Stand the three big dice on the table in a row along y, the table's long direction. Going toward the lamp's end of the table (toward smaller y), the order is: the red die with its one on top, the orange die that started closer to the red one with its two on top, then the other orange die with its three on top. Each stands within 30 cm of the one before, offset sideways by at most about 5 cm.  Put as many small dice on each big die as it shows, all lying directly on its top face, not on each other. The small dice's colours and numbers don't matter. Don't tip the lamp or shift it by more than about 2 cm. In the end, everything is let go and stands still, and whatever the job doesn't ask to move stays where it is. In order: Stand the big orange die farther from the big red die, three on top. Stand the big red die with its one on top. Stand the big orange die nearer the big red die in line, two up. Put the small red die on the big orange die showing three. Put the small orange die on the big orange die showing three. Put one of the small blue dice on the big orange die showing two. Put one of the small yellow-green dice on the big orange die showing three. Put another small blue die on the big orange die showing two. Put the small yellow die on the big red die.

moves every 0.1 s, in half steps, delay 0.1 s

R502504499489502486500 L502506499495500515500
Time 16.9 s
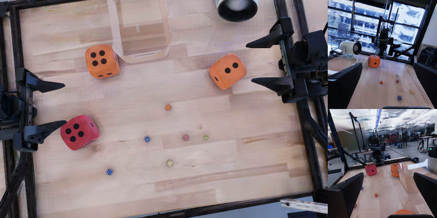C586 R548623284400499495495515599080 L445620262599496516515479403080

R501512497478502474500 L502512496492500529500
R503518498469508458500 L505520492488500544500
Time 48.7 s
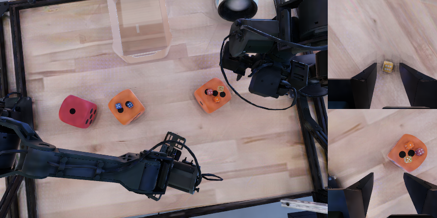C586 R553641277492597476405500531047 L503674221521597490458500409033

L500504500500500500467
L500502500500500500467
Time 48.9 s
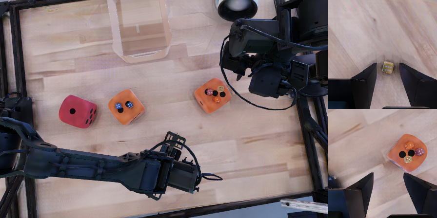C586 R553641277492597476405500531047 L503674221521597490458500409027

L500502500500500500480
L500502500500500500486
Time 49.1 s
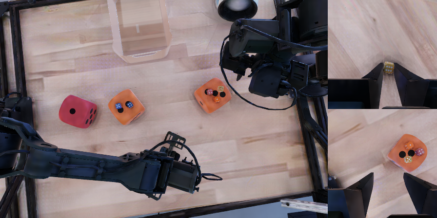C586 R553641277492597476405500531047 L503674221521597490458500409015

L500502500500500500486
L498502501500500500486
L497476502
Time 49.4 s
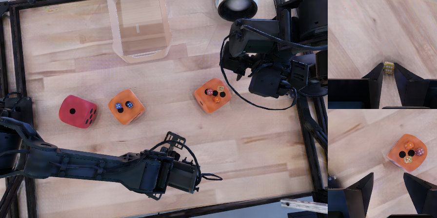C586 R553641277492597476405500531047 L503675221522597490458500409015

L497452502500498500490
L473424517500492500490
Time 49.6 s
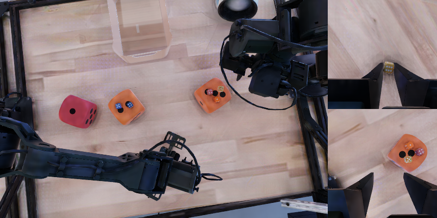C586 R553641277492597476405500531047 L503672221521597490458500409015

L448408531500488500490
L419420547500486500490
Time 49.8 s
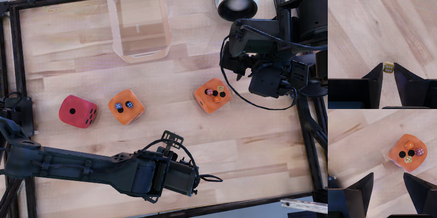C586 R553641277492597476405500531047 L500664223522597490460500408015

L402436558500488500490
L389456564500490500490
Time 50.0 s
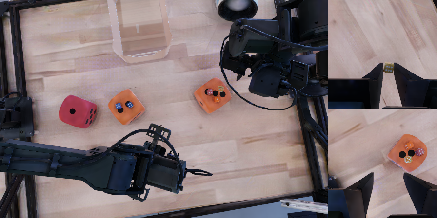C586 R553641277492597476405500531047 L491655228522597491465500406015

L388462567500490500490
L384474567500490500490
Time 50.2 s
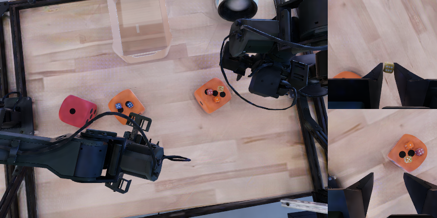C586 R553641277492597476405500531047 L483651233523597492468500405015

L386478566500490500490
L384488567502490499490
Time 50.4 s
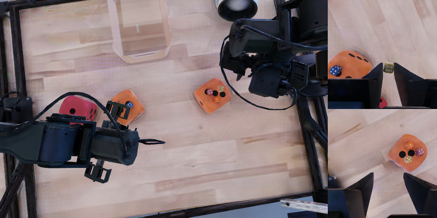C586 R553641277492597476405500531047 L469647241524597493472500404015

L384490567502490499490
L384498567500490500490
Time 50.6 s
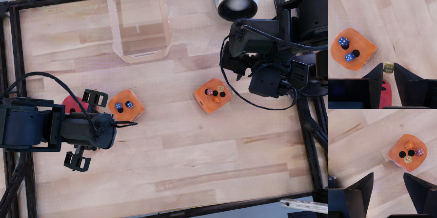C586 R553641277492597476405500531047 L457646248524597494476501403015

L385502564500490500490
L409508551500490500490
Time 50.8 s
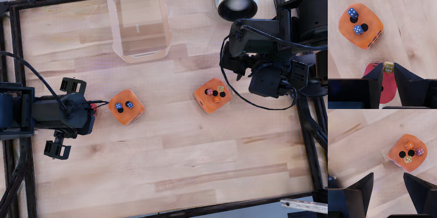C586 R553641277492597476405500531047 L446645255525597495479500402015

L434510538500492500490
L467508519
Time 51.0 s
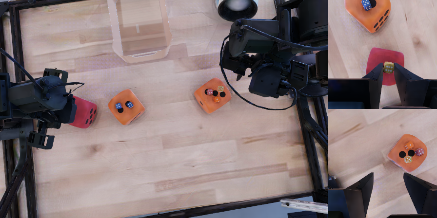C586 R553641277492597476405500531047 L437646260525597496482500402015

L490502506
hold
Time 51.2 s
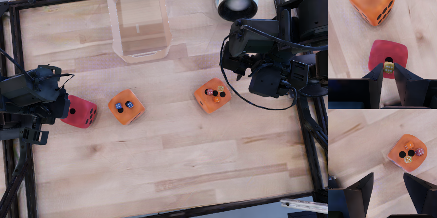C586 R553641277492597476405500531047 L434647261525597496483500401015

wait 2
L503516498
L506532494
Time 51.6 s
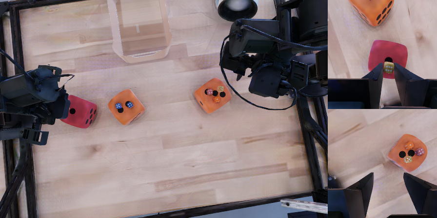C586 R553641277492597476405500531047 L434647261525597496483500401015

L504534495
L502526499
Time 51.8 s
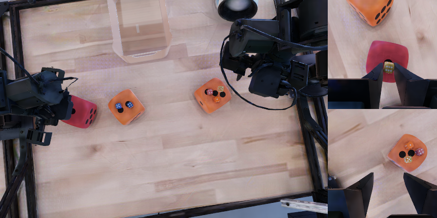C586 R553641277492597476405500531047 L435650260525597496483500401015

L500516500
L501510502
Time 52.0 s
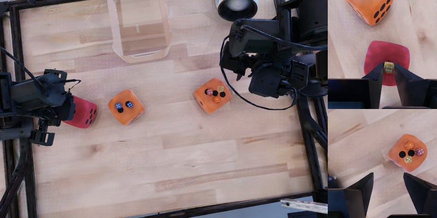C586 R553641277492597476405500531047 L435652260525597496483500401014

L501506502501500502514
L500504500501500502508
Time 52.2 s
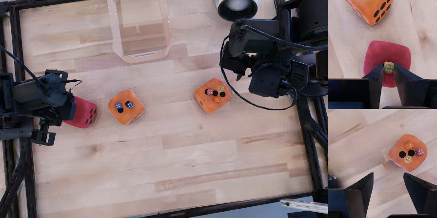C586 R553641277492597476405500531047 L435653260525597496483500401015

L500502500500500500506
hold
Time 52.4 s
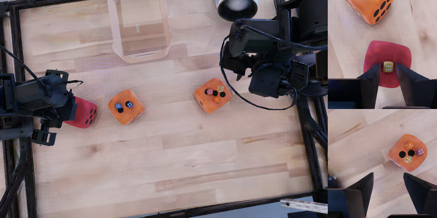C586 R553641277492597476405500531047 L435653260525597496483500401023

hold
hold
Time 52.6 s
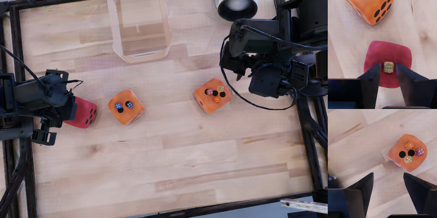C586 R553641277492597476405500531047 L436653260525597496483500401023

L497478499
L494456502
L498436501500500500525
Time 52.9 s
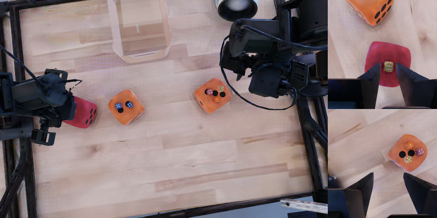C586 R553641277492597476405500531047 L435651261525597496483500401023

L499434498500500500525
L504458500502500499516
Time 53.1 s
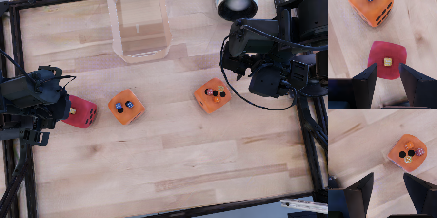C586 R553641277492597476405500531047 L435645261525597496483500401038

L501488497
L500500500
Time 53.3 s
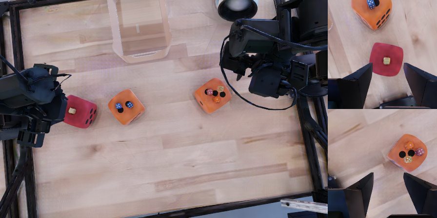C586 R553641277492597476405500531047 L435641260525597496483500401047

hold
hold
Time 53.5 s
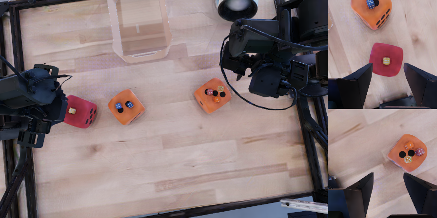C586 R553641277492597476405500531047 L435641260525597496483500401047

hold
hold
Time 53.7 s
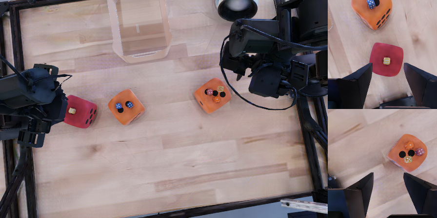C586 R553641277492597476405500531047 L435641260525597496483500401047

hold
hold
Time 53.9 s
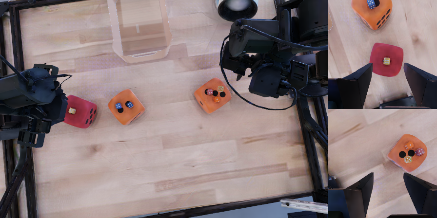C586 R553641277492597476405500531047 L435641260525597496483500401047

hold
hold
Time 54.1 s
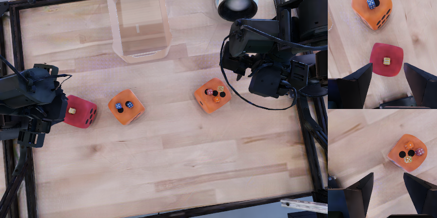C586 R553641277492597476405500531047 L435641260525597496483500401047

hold
hold
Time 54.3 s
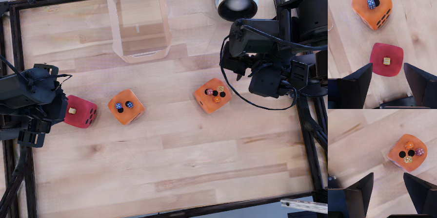C586 R553641277492597476405500531047 L435641260525597496483500401047

hold
hold
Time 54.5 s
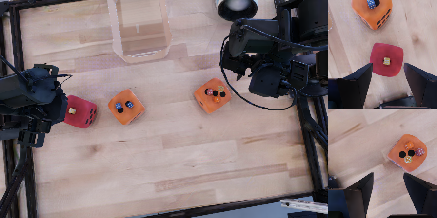C586 R553641277492597476405500531047 L435641260525597496483500401047

hold
hold
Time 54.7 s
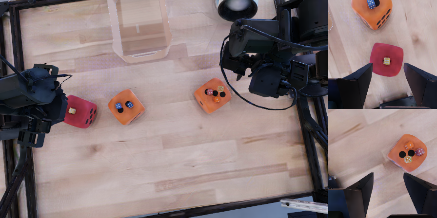C586 R553641277492597476405500531047 L435641260525597496483500401047

done
